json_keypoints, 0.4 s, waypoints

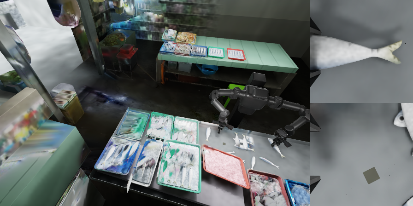R 379 -269 98, 4 14 -99, 94 -35 -1, 70. L 301 377 45, 12 9 -99, 55 -83 -2, 56. Camera 1717 -632 1717, -66 -26 -71, -37 93 0
{"right": {"points": [373.7, -286.1, 216.7, 336.9, -253.2, 98.5, 421.2, -284.7, 97.7]}, "left": {"points": [287.4, 365.2, 163.7, 322.4, 344.9, 44.5, 280.3, 408.3, 45.6]}}

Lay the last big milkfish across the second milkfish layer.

{"right": {"points": [366.1, -348.3, 219.1, 355.1, -300.5, 100.7, 406.5, -374.6, 100.4]}, "left": {"points": [297.2, 334.2, 221.5, 332.7, 314.9, 102.9, 293.1, 374.9, 103.1]}}
